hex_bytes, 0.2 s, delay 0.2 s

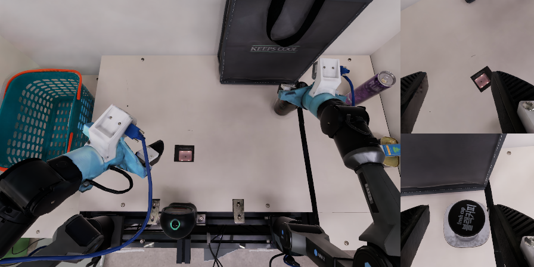R 294 556 299, 6 73 69, 100 1 -9, 69. L -138 476 129, 38 78 51, 81 0 -59, 70. Camera 863, -1 96 27, 100 1 0

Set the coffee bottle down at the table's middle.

8047FD7FA80080080041380080080080080080040B
